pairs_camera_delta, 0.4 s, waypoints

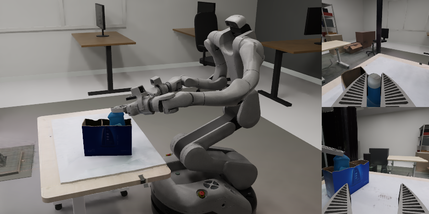R -159 -32 1944, -77 35 -53, -62 -27 73, 118. L -223 10 1666, -77 9 63, 59 -28 76, 32. Base. Camera 817, 0 -94 -34

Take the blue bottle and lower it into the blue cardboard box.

R: position x=+0 y=+0 z=+0 rotation rx=-0.2 ry=-0.1 rz=+0.3 grip=+2 | L: position x=+0 y=+36 z=+13 rotation rx=+0.5 ry=+0.1 rz=-0.2 grip=-32 | base forward=+0 left=-1 turn_left=+0.0
